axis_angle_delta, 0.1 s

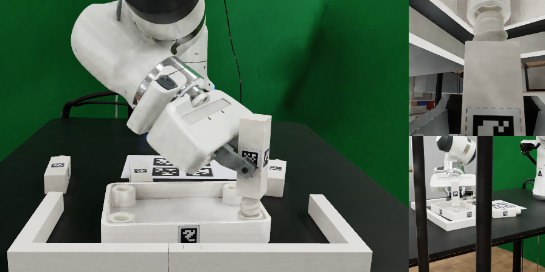R 587 33 101, 41 73 -55, -87 50 2, 31. Camera 1151 -107 276, -96 14 -24, 13 99 3

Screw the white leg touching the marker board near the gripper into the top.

position: 0.0 0.1 -0.5; rotation: -0.42 -0.80 0.44 0.9; gripper: 2.4
